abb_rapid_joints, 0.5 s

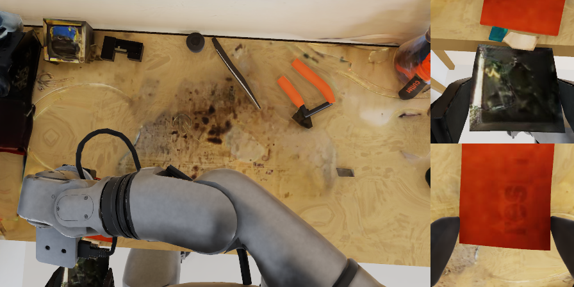R joints -108 29 97 45 13 13 70, 137 183 47, -2 1 -100, 19 98 0, 76. L joints 65 22 -5 -4 -19 -37 -12, 10 204 -1, 80 -6 -60, -5 -100 5, 70. Camera 158 -1 699, 7 1 -100, 0 -100 -1
T_ROB_R: MoveAbsJ [-107.7,29.4,96.5,45.1,12.9,13.1,69.8], vmax, fine, tool0;
T_ROB_R: g_MoveTo 75.6;
T_ROB_L: MoveAbsJ [64.6,21.5,-5.4,-3.7,-19.3,-36.5,-12.0], vmax, fine, tool0;
T_ROB_L: g_MoveTo 69.9;

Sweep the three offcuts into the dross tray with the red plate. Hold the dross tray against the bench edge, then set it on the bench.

T_ROB_R: MoveAbsJ [-107.1,33.8,96.5,44.1,13.0,17.0,69.0], vmax, fine, tool0;
T_ROB_R: g_MoveTo 34.1;
T_ROB_L: MoveAbsJ [64.6,21.6,-5.1,-3.8,-19.7,-36.4,-12.2], vmax, fine, tool0;
T_ROB_L: g_MoveTo 29.1;
